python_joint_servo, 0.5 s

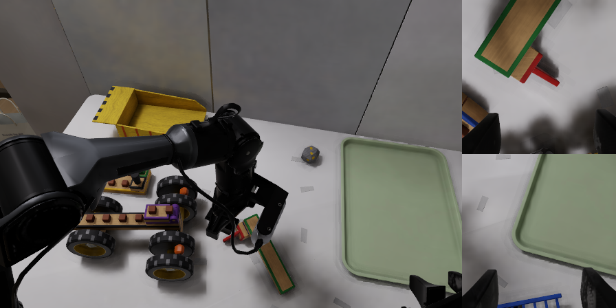R joints 21 36 -27 -6 41 5, 195 -246 215, 67 21 -71, 31 -95 1, 51. L joints -41 112 -83 0 65 62, 288 57 109, 0 0 -100, -98 22 0, 57. Camera -20 -9 693, 61 14 -78, 22 -97 0
right.servo_j([0.363, 0.622, -0.476, -0.103, 0.714, 0.090])
right.gripper.move(0.051)
left.servo_j([-0.715, 1.961, -1.443, 0.008, 1.127, 1.075])
left.gripper.move(0.057)

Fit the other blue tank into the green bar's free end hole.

right.servo_j([0.380, 0.616, -0.466, -0.113, 0.693, 0.112])
left.servo_j([-0.830, 2.012, -1.535, -0.004, 1.174, 1.380])
left.gripper.move(0.058)
